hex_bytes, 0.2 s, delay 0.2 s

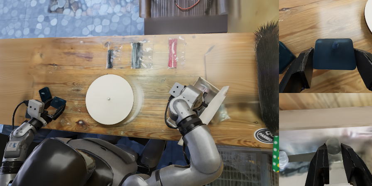R 88 679 41, 22 97 -7, 58 -7 81, 21. L -469 650 51, 28 65 71, 93 0 -37, 59. Camera 708, -18 97 13, 98 19 0

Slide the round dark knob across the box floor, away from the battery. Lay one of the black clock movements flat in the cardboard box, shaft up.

7F583080B7E5809807DFC80E8087FA7FE808805745
